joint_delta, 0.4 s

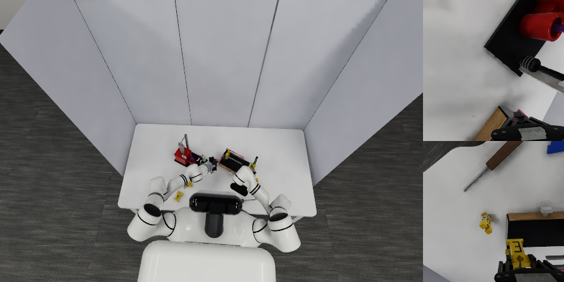R joints 32 120 -118 -93 -3 96 255, 395 -187 147, 47 -24 -85, 46 89 1, 36. L joints -48 -119 134 51 -15 -31 -170, 469 13 60, 57 -30 -77, 82 30 49, 0. Camera -151 -2 1458, 48 3 -88, 7 -100 0

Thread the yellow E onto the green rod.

R502496504505501496498488
